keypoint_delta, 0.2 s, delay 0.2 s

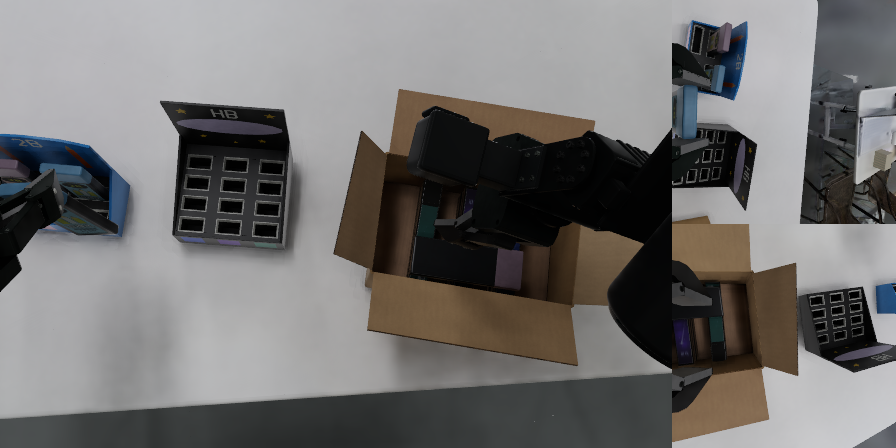R 121 610 176, -36 91 22, 26 -13 96, 54. L -258 526 155, 12 74 66, 99 -16 -1, 45. Camera 803, 0 97 24, 100 0 0

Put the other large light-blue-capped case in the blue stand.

R519507517512494449502523443 L471521471472503506497484512
